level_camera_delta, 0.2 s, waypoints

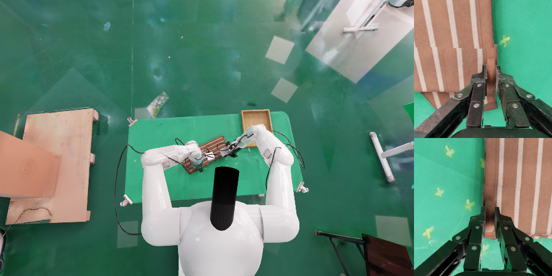R 151 1398 403, -28 96 -1, -44 -12 89, 12. L -36 1402 308, 6 100 2, 41 -1 -91, 12. Camera 1437, 1 94 35, 100 -1 0

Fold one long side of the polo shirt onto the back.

R499470514502500504488 L488467515497497501488
